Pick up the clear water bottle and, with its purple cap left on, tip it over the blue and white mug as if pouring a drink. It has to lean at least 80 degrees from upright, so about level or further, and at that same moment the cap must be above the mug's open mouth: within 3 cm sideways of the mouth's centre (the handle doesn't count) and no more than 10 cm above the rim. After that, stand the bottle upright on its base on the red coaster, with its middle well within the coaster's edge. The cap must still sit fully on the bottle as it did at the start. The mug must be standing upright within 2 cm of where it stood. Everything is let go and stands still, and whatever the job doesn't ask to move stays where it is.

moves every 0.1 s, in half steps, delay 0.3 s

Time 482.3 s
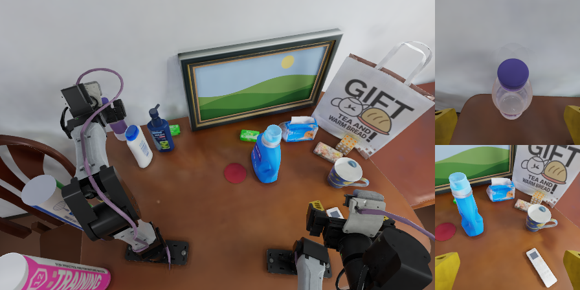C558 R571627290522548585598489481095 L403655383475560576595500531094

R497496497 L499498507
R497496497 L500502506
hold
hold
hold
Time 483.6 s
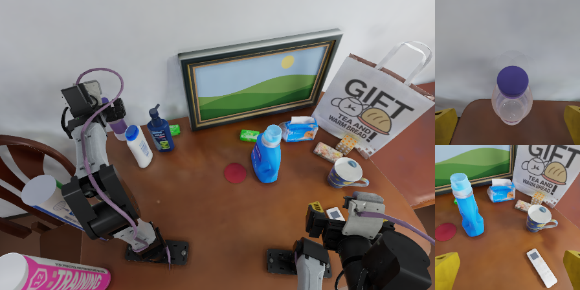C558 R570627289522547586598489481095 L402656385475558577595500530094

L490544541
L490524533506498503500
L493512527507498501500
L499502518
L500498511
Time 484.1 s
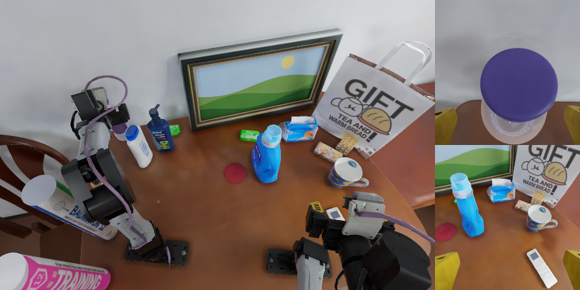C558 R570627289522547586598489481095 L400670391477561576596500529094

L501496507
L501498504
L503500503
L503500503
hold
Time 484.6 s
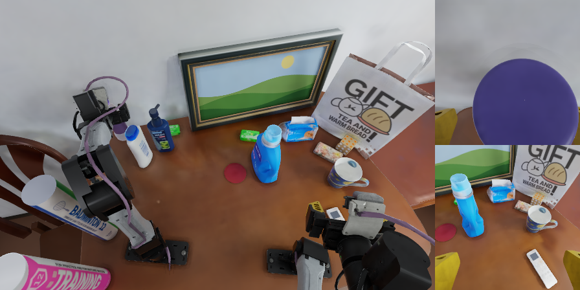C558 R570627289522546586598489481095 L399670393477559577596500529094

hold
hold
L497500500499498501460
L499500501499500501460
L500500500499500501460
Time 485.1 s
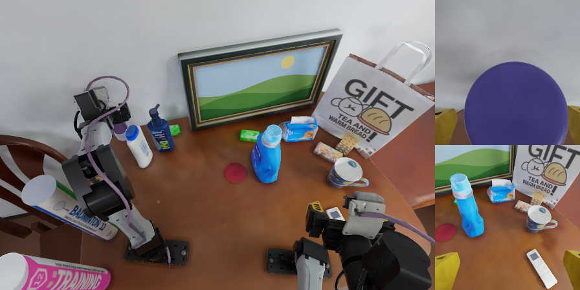C558 R570627289522546586598489481095 L400670394477559578596499529094

L499500501500500500460
L500500500500500500460
L500500500500500500460
L500484497
L501470493
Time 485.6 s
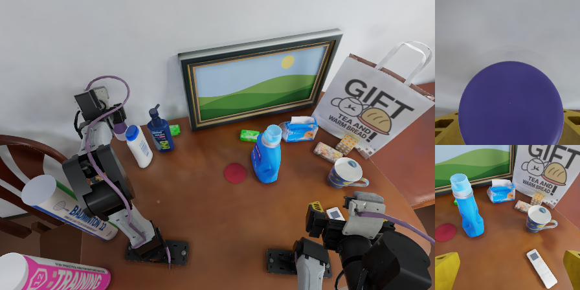C558 R570627289522546586598489481095 L400670394476559577596499529061

L504446484
L507424476
L508412472
L508400469506500503490
L503396477511500506490
L500400483513500507490
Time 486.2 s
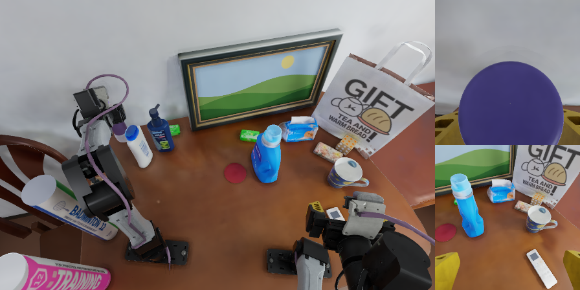C558 R570627289522546586598489481095 L401670391478564574595499530061

L500416489514502508490
L499428493513502507490
L497434497514500508490
L496432499516500507490
L494430500517500508490
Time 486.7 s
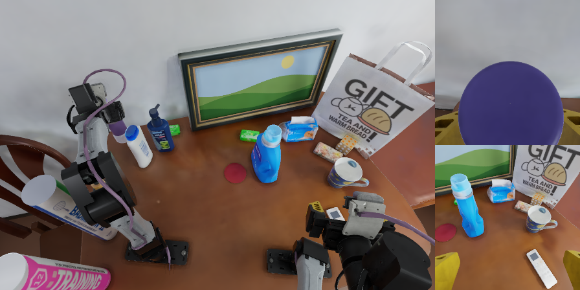C558 R570627289522546586598489481095 L403664388478565573595498530061

L494430500517500508490
L496434501516502507490
L494450503513502507490
L497476503506502503490
hold
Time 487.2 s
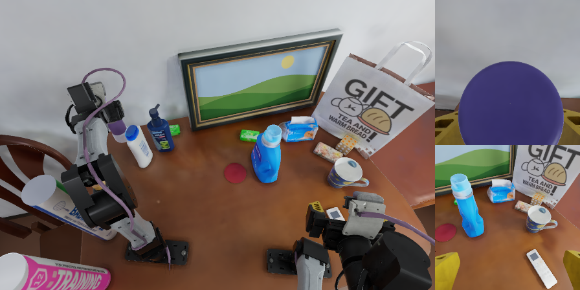C558 R570627289522546586598489481095 L402658388477562575595499530061

L501510504
L500510503
L500510503
L500510503
L499510501
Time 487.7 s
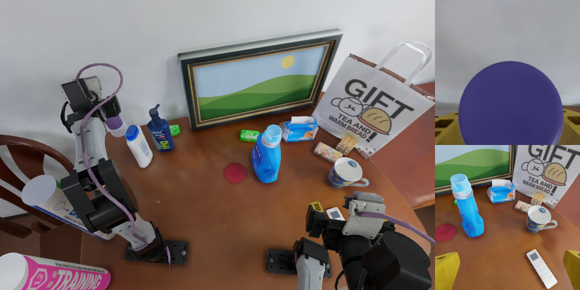C558 R570627289522546586598489481095 L402654388476559577596500530061

L499510501
L499508501
L499508501
L499506501
hold
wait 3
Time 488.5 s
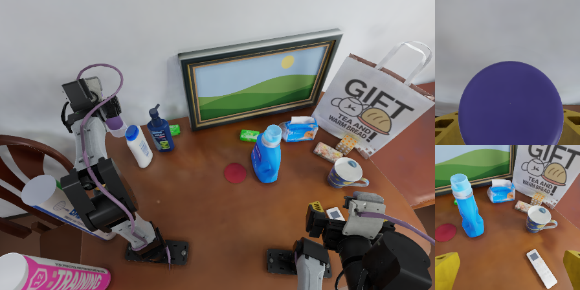C558 R570627289522546586598489481095 L402655388477559577596499529061

L506478497501502499490
L514456494503506497490
L524420490506510497490
L534392483508512494490
L548368477511516494490
L558350470514518494490
L571342466516522496490
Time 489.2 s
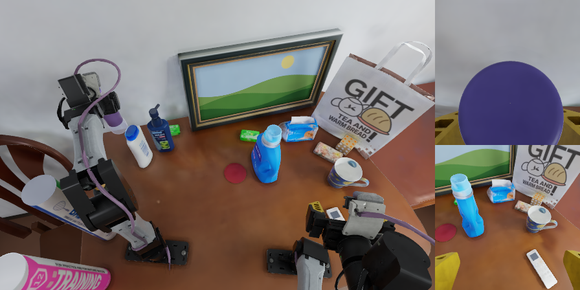C558 R570627289522546586598489481095 L403647389480558579596498526061

L579344466516524496490
L592358467514530494490
L607370471513534493490
L630400471507540490490
L644426471501542487490
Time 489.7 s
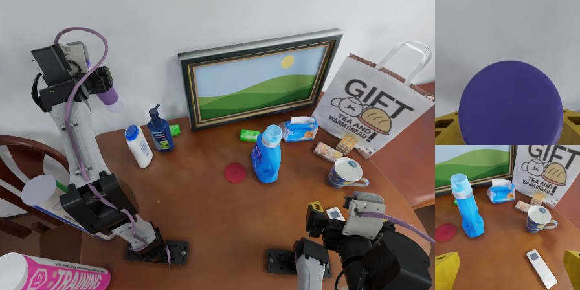C558 R570627289522546586598489481095 L410618387487547587598495517061

L657468473490544484490
L664494474483544483490
L667514477477542483490
L665522478476540482490
L661526485477536483490
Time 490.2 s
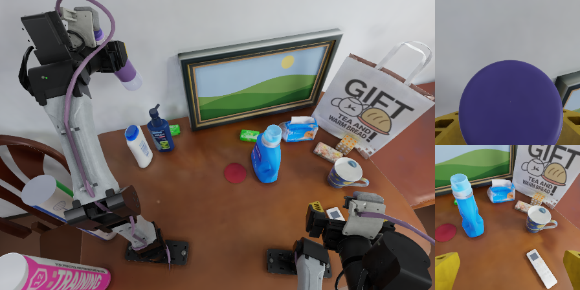C558 R570627289522546586598489481095 L435594383510537592599494491061

L658528491479532484490
L656530502483526486490
L651528512484520487490
L646526521489512489490
L643522532493508487490
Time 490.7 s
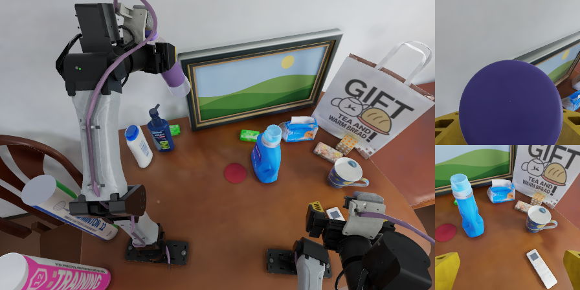C558 R570627289522546586598489481095 L473595380542544579591484461061

L643520535499504484490
L642512536503500483490
L641512534504498482490
L646518532503496480490
L647524528500494477490
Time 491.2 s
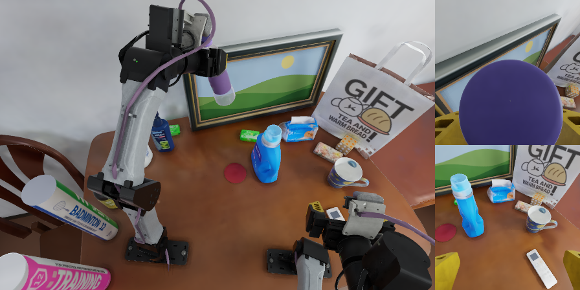C558 R570627289522546586598489481095 L502601383554547570584477451061

L647528522499494476490
L646528510496494473490
L644530500494492472490
L641534486489494472490
L640538473486494472490
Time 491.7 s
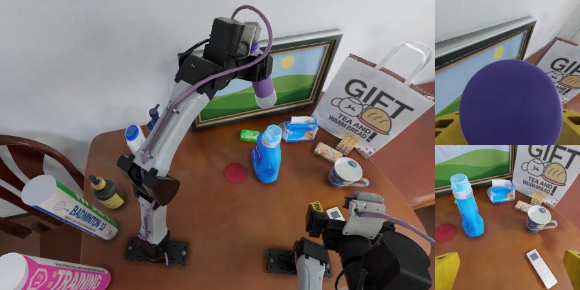C558 R570627289522546586598489481095 L533608385562543566579469447061

L634544462480496472490
L630544452476496470490
L626544442473496470490
L623546436467496470490
L620550430465498470490
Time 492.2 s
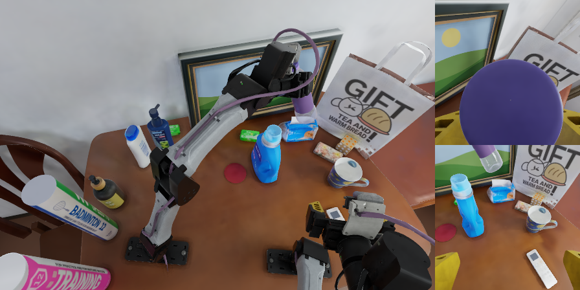C558 R570627289522546586598489481095 L562619378569541560572455448061

L619548426460498469490
L613546423457500466490
L613540421455500463490
L609540419450500462490
L610542418445502462490
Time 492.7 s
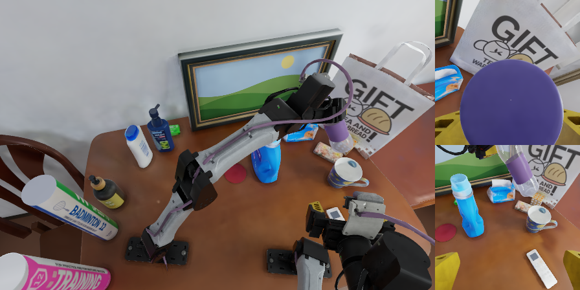C558 R570627289522546586598489481095 L587633363576545548565436458061

L606544419442504462490
L602542421438504461490
L595542425435504461490
L592538428432506461490
L585536435433506462490
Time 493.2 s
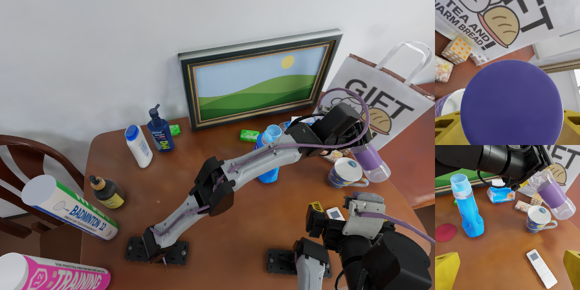C558 R570627289522546586598489481095 L608648346584545530551416482061

L579534438433508462490
L565526446441506466490
L556516452448506470490
L542504460458506475490
L535496467466504477490
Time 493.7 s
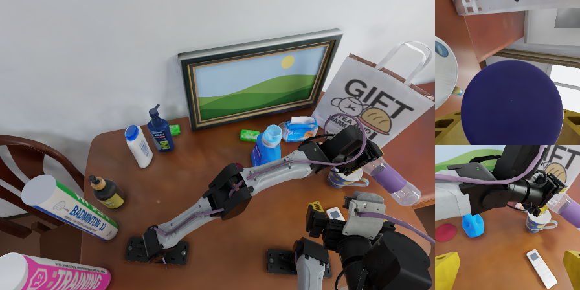C558 R570627289522546586598489481095 L623662335591539512537408516061

L524484473479504482490
L518478479487502484490
L513480482491502489490
L511484483494502492490
L510488484494502492490
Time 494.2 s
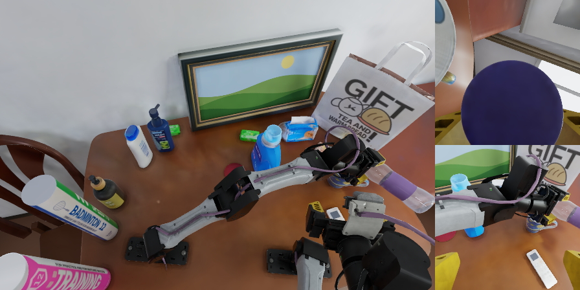C558 R570627289522546586598489481095 L627666332594533505530410532061

L510490484496502493490
L508492486497502494490
L506498489
L501502496
L500506503
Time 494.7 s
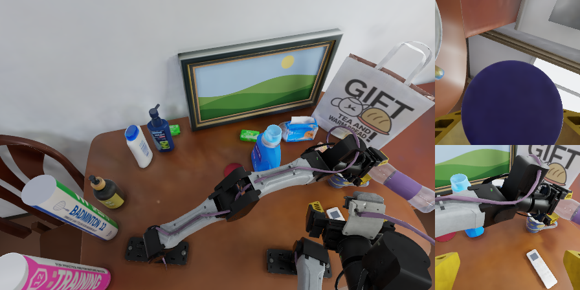C558 R570627289522546586598489481095 L628664331596529504526409533061

L499506504
L497508506
L497506506
L499508504
L499508504
L500506503
L500508503
L499506501
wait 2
